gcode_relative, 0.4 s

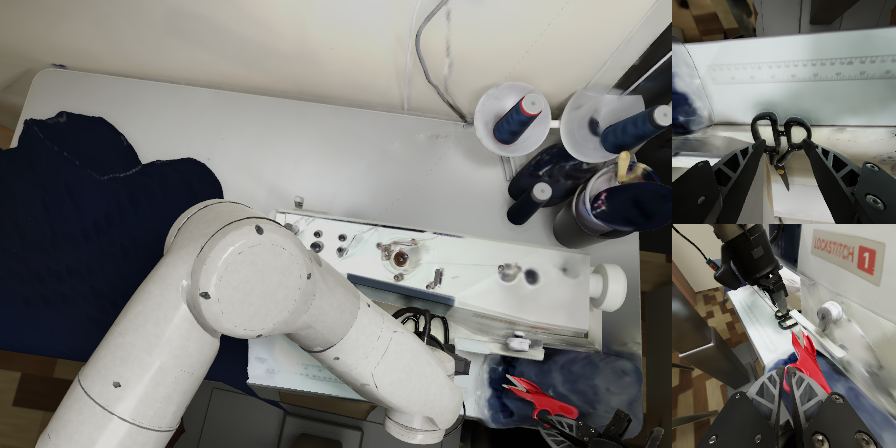R 155 -340 103, 40 66 -64, 85 -52 0, 6. L 257 -155 50, 32 -9 -94, 5 100 -8, 46. Camera 164 -26 985, 28 4 -96, 14 -99 0

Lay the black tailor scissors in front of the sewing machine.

T1 G91 G1 X0.0 Y0.0 Z0.0 A0.0 B0.0 C0.0 S0.0
T2 G91 G1 X11.9 Y-2.2 Z-25.9 A0.0 B0.0 C0.0 S45.3
